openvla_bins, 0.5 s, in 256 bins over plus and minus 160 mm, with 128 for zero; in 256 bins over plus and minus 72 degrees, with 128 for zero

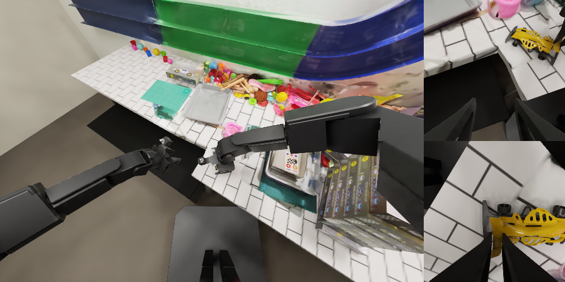R 49 114 614, -2 50 86, -15 -86 49, 12. L -157 66 579, 55 -4 83, 65 65 -39, 47. Base. Camera 645, 0 -50 -87

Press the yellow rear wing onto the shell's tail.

131 133 136 128 128 128 0 128 128 128 128 128 128 123 128 128 128
